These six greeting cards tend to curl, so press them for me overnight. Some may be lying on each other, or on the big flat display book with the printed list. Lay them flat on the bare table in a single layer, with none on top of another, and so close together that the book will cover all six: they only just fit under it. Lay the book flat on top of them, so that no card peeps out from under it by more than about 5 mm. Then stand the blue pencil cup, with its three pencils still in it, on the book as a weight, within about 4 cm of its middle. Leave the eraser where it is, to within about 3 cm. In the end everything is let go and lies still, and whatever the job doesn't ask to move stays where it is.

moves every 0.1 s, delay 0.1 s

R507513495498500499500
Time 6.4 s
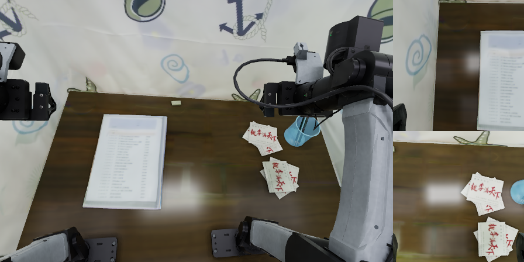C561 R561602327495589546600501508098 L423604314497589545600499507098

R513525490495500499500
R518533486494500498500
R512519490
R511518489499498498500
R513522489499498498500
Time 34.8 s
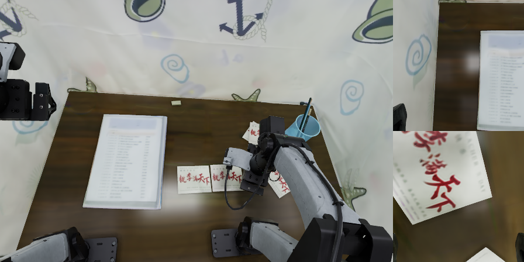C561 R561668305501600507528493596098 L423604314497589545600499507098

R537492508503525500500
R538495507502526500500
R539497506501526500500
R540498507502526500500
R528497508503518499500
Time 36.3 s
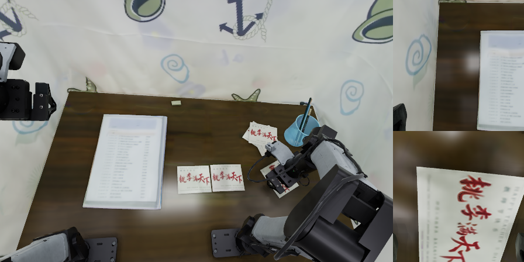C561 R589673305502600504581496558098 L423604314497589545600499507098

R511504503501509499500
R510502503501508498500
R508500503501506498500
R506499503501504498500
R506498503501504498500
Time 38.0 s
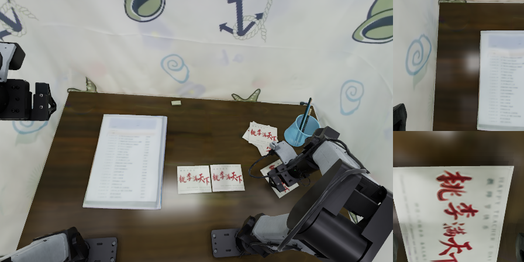C561 R592674305503600504586495550098 L423604314497589545600499507098

R497506504497500502500
R496504502
R496502500
R496501500
R496501500
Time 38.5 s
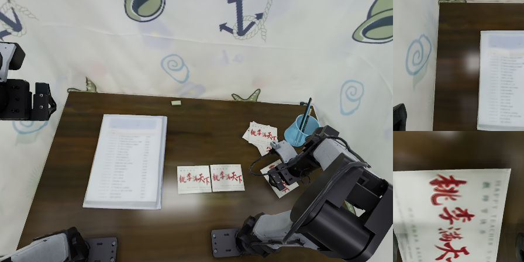C561 R593675306502600502587497549098 L423604314497589545600499507098

R496501500
R496501500
R497501500
R497501499
R498501499
R498501499
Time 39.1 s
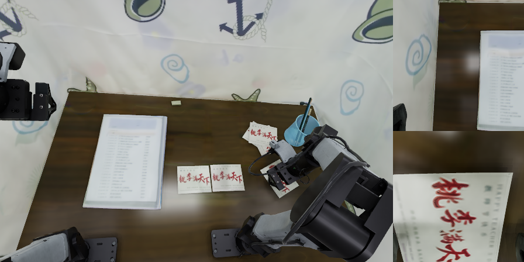C561 R592675306502600502587497549098 L423604314497589545600499507098

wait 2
R499503498499500501500
R498505497498500502500
R498507496497500502500
R497508496497500502500
R498508496497500502500
R498506496497500502500
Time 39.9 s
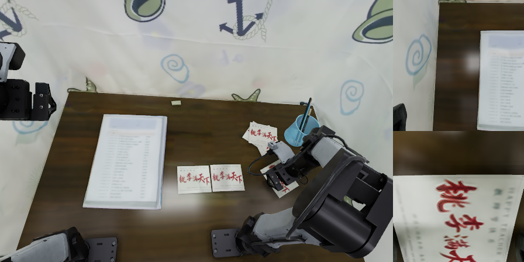C561 R591677306500600499587501550098 L423604314497589545600499507098

R498504497
R498504497
R498504497
R498504497
R498504497
R498504497
R498504497
R498504497
R498504497499500501485
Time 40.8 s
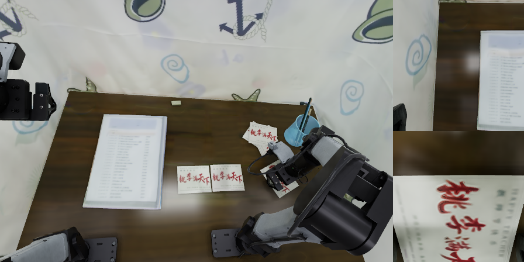C561 R591678305499600498587502550098 L423604314497589545600499507098

R498504497499500501485
R498504497499500501492
R498504497499500501494
R498504497499500501494
R498504497499500501494
R499499499501500500504
R500495501503500499500
R502488503505500497500
R504482506508500495500
R490477509508494496500
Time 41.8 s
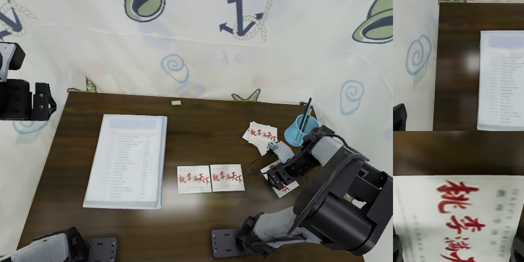C561 R592676306501600500587499550089 L423604314497589545600499507098

R475475510505488497500
R467478509503485499500
R466481511503485499500
R465483512504485498500
R465484514505486498500
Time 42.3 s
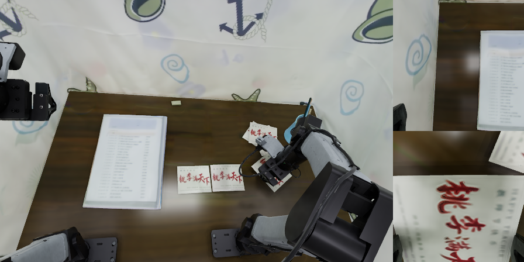C561 R580670309501600502576498565089 L423604314497589545600499507098

R465485514505486499500
R464487513504486499500
R465487514504486499500
R464487515504486499500
R463488515504486500500
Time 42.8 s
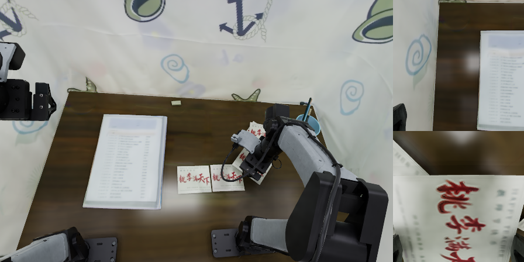C561 R563668314501600502558498581089 L423604314497589545600499507098

R463491514504487500500
R463494514502487500500
R461495513502486500500
R463495514502486500500
R462496513502486500500
